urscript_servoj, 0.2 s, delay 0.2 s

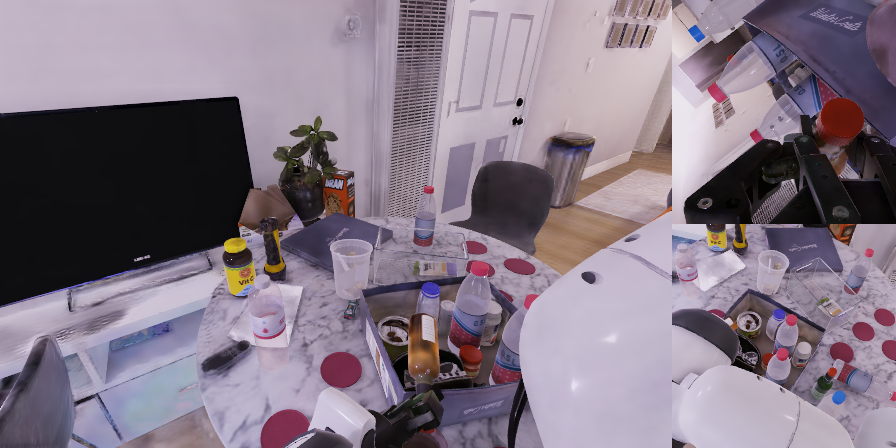R joints 65 66 -14 -66 -26 68 94, 407 312 154, -4 -96 -27, 59 20 -78, 27. Camera 280 617 600, 63 -63 -46, -71 -70 -2
servoj([1.1274, 1.1537, -0.2459, -1.1505, -0.4609, 1.1853, 1.6353])
rq_move(176)

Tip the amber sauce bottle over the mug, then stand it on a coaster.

servoj([1.1431, 1.1646, -0.2568, -1.1427, -0.4657, 1.1736, 1.6065])
rq_move(255)
